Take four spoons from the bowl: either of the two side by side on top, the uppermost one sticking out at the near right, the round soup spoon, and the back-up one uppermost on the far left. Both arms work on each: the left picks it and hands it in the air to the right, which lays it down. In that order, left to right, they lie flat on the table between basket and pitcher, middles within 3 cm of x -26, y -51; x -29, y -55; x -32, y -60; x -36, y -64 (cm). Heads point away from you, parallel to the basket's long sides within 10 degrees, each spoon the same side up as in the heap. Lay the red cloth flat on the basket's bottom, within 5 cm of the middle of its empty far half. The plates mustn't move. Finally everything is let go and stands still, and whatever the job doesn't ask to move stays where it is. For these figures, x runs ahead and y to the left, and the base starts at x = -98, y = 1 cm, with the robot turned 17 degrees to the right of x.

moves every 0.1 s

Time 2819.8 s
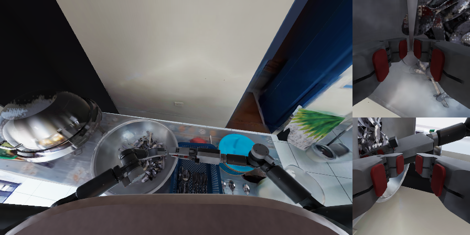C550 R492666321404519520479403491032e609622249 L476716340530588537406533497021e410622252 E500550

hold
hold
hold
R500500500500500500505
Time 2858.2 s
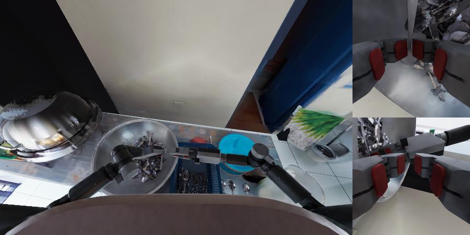C550 R492666321404519520479403491026e609622249 L474709337533588534407537495009e407623252 E500550

R500500500500500500506
hold
hold
R500500500500500500506
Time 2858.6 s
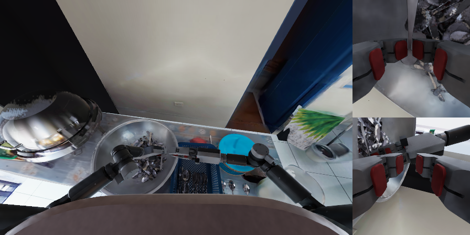C550 R492666321404519520479403491032e609622249 L474709337533588534407537495009e407623252 E500550

hold
hold
R500500500500500500505
hold
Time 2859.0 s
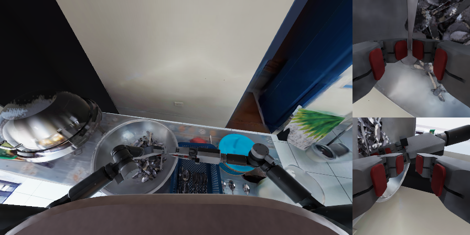C550 R492666321404519520479403491029e609622249 L474709337533588534407537495009e407623252 E500550

hold
hold
hold
hold
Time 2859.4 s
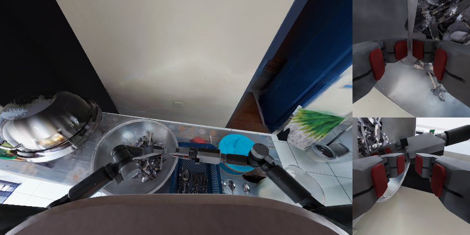C550 R492666321404519520479403491028e609622249 L474709337533588534407537495009e407623252 E500550

hold
R500500500500500500507
hold
hold
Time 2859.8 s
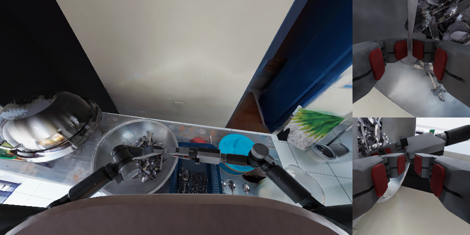C550 R492666321404519520479403491029e609622249 L474709337533588534407537495009e407623252 E500550

R500500500500500500506
hold
hold
hold
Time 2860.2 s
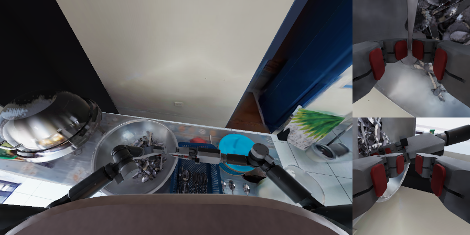C550 R492666321404519520479403491031e609622249 L474709337533588534407537495009e407623252 E500550

hold
hold
hold
R501500500500500500506
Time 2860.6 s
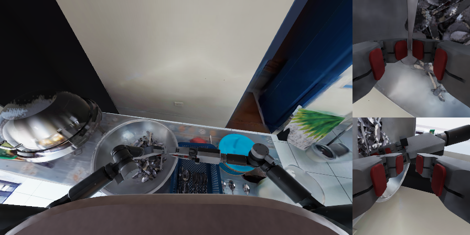C550 R492666321404519520479403491033e609622249 L474709337533588534407537495009e407623252 E500550

hold
hold
R500501500500500500507
hold
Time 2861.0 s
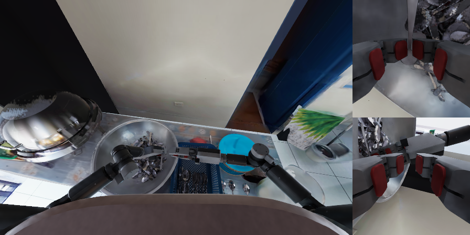C550 R492666321404519520479403491028e609622249 L474709337533588534407537495009e407623252 E500550

hold
R500500500500500500506
hold
hold
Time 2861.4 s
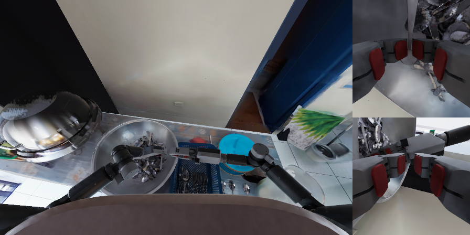C550 R492666321404519520479403491024e609622249 L474709337533588534407537495009e407623252 E500550

R500500500500501500506
hold
L499495500
L498490500
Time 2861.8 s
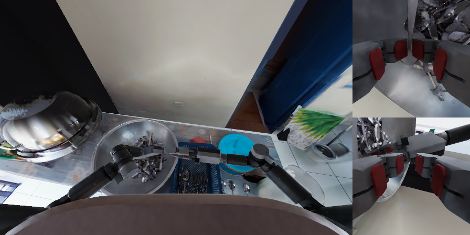C550 R492666322404519520479403491032e609622249 L474708337533588534407536495009e407623252 E500550

L497487501
L497486502500499501500
L496483503500497502500
L497480504500496501500
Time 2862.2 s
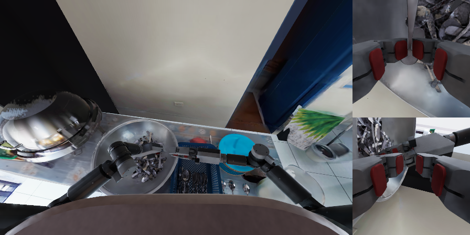C550 R492666322404519520479403491031e609622248 L472701338530589535406535492009e408622253 E500550

L497479505500495501500
L495477505500494502500
R500500500500500500506 L496475505500494502500
L496475505500494502500
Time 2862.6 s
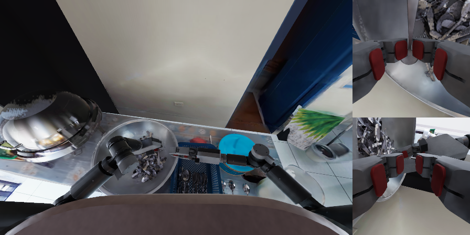C550 R492666322404519520479403491028e609622248 L469692340524590537406531484009e413621256 E500550

L496476505500494502500
R500500500500500500506 L496475505500494502500
L498477504500495501500
L498478504500496501500
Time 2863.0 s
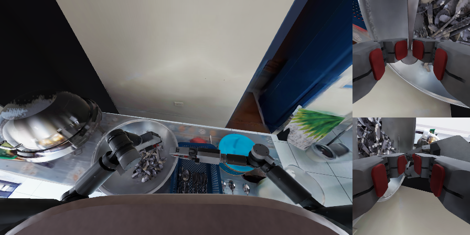C550 R492666321404519520479403491024e609622248 L467683341519591538407529477009e418618259 E500550

L499480503e502493513
L500481502500498500500e499494513
L500482502
L501484501
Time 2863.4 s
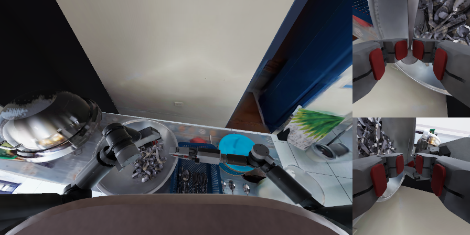C550 R492666321404519520479403491032e609622248 L466674342516591539408528474009e419615264 E500550

L501491501
L501497501
hold
hold
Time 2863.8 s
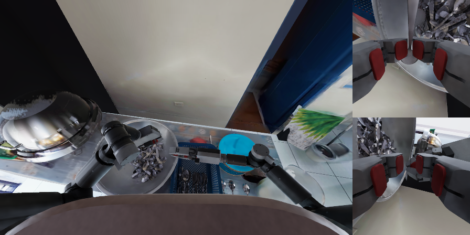C550 R492666321404519520479403491032e609622248 L467672342517591539408528474009e420615265 E500550

hold
hold
R500500500500500500506
hold
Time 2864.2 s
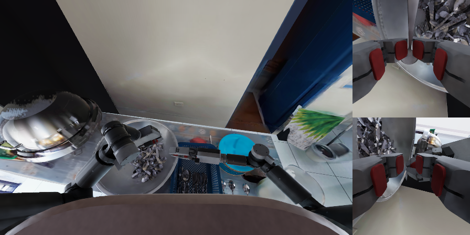C550 R492666321404519520479403491028e609622248 L467672342517591539408528474009e420615265 E500550

hold
R501500500500500500506
hold
hold
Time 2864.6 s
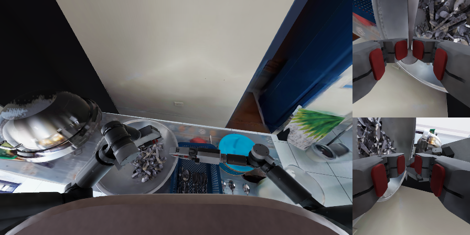C550 R492666321404519520479403491028e609622248 L467672342517591539408528474009e420615265 E500550

hold
hold
hold
hold
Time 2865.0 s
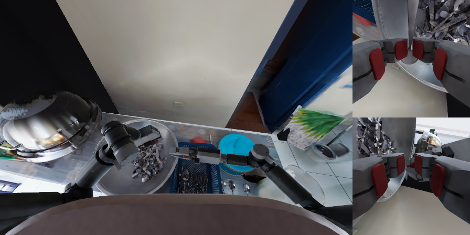C550 R492666321404519520479403491027e609622248 L467672342517591539408528474009e420615265 E500550

R500501500500500500505
hold
hold
R500500500500500500506
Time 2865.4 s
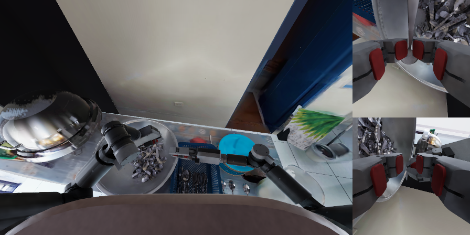C550 R492666321404519520479403491033e609622248 L467672342517591539408528474009e420615265 E500550

hold
hold
hold
hold
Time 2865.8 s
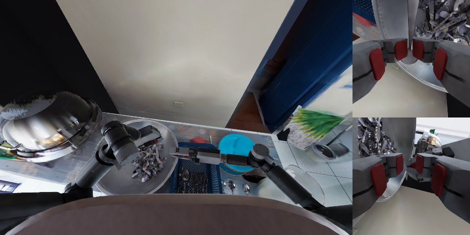C550 R492666321404519520479403491030e609622248 L467672342517591539408528474009e420615265 E500550

hold
hold
hold
hold
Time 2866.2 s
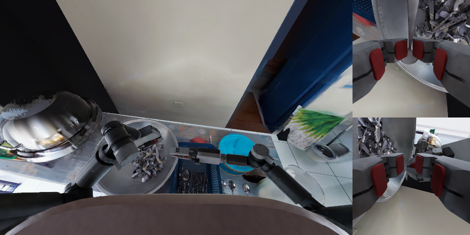C550 R492666321404519520479403491028e609622248 L467672342517591539408528474009e420615265 E500550

hold
R500500500500500500506
hold
hold
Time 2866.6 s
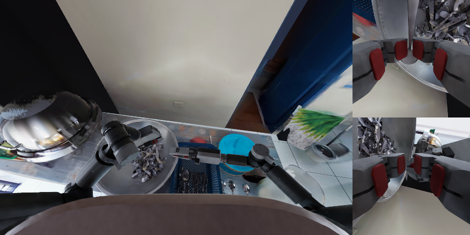C550 R492666321404519520479403491028e609622248 L467672342517591539408528474009e420615265 E500550

R500500500500500500505
hold
hold
hold
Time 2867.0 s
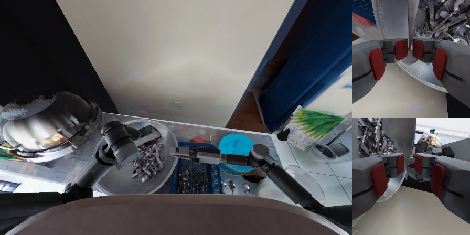C550 R492666321404519520479403491028e609622249 L467672342517591539408528474009e420615265 E500550

R500500500500500500505
hold
hold
R500500500500500500506
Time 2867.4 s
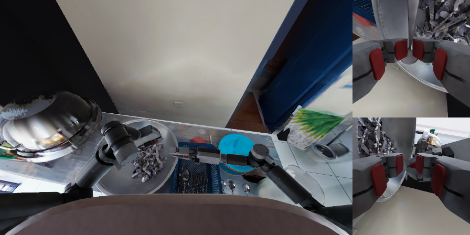C550 R492666321404519520479403491033e609622249 L467672342517591539408528474009e420615265 E500550

hold
hold
R500500500500500500506
hold
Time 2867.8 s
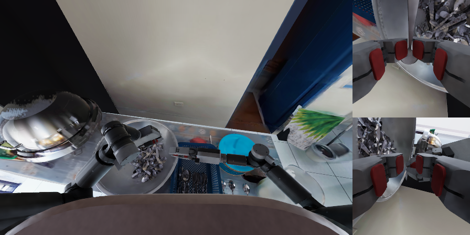C550 R492666321404519520479403491029e609622249 L467672342517591539408528474009e420615265 E500550

hold
hold
hold
hold
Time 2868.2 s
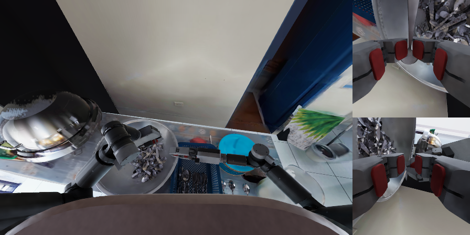C550 R492666321404519520479403491027e609622249 L467672342517591539408528474009e420615265 E500550

hold
R500500500500500500505
R495502501499500501500
R489502501498500501500
